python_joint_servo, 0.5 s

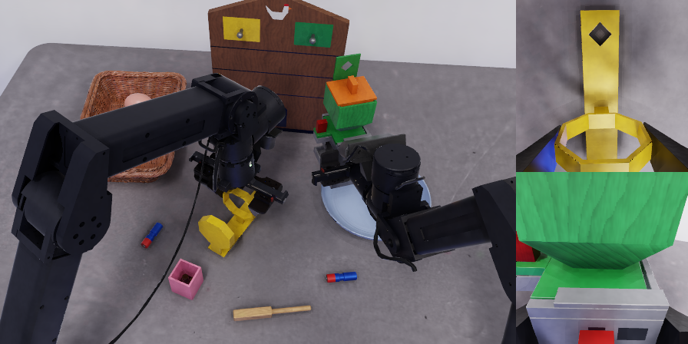R joints 22 107 46 51 2 0, 470 -117 118, 92 34 -21, 34 -94 0, 60. L joints -36 124 105 -65 -1 -7, 366 55 60, 7 -4 -100, -46 -89 1, 62. Camera -131 -16 743, 64 5 -77, 9 -100 0
right.servo_j([0.377, 1.862, 0.799, 0.885, 0.034, 0.006])
right.gripper.move(0.060)
left.servo_j([-0.630, 2.172, 1.829, -1.131, -0.024, -0.124])
left.gripper.move(0.062)

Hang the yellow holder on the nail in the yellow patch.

right.gripper.move(0.018)
left.servo_j([-0.641, 1.857, 1.534, -0.739, -0.172, -0.087])
left.gripper.move(0.021)
